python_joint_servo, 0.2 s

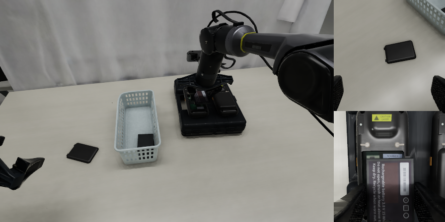R joints 15 123 -99 -4 57 17, 474 -190 116, 26 0 -96, -1 -100 0, 50. L joints 0 55 -22 -36 22 62, 252 254 172, 69 -20 -69, -46 -87 -20, 99. Camera -13 -37 516, 72 -6 -69, -9 -100 0
right.servo_j([0.263, 2.144, -1.729, -0.078, 0.995, 0.302])
right.gripper.move(0.050)
left.servo_j([0.008, 0.956, -0.383, -0.631, 0.381, 1.089])
left.gripper.move(0.099)

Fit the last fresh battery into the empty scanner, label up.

right.servo_j([0.274, 2.182, -1.757, -0.083, 0.991, 0.318])
right.gripper.move(0.043)
left.gripper.move(0.100)
